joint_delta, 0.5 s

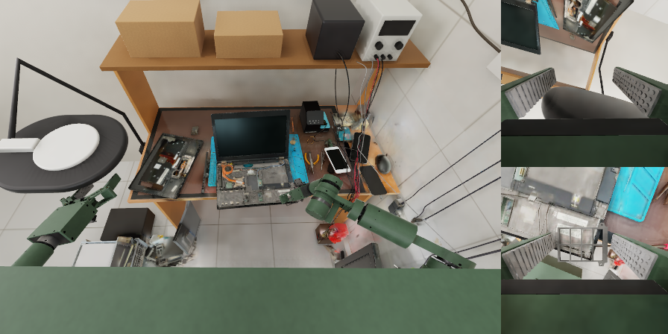R joints 124 -87 26 70 19 -67 -144, 536 -179 27, 34 14 -93, 38 -92 0, 85. L joints -58 -15 157 -140 83 80 48, 447 435 303, 93 -1 -36, -10 96 -28, 85. Torso joints 319. Base. Camera 117 0 866, 56 0 -83, 0 -100 1

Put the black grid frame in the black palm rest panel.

R500499499494500506500500 B500500500
